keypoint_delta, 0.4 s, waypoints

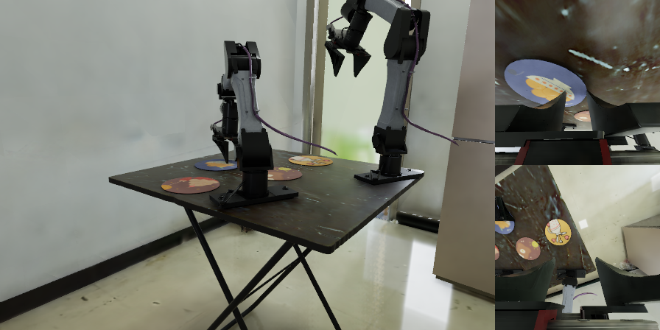R 346 -28 1307, -23 86 45, 90 1 44, 87. L -49 275 1224, -5 100 -3, 89 6 45, 44. Camera 289, 0 23 97, 100 -1 0

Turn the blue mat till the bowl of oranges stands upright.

L492514502511501510507500468
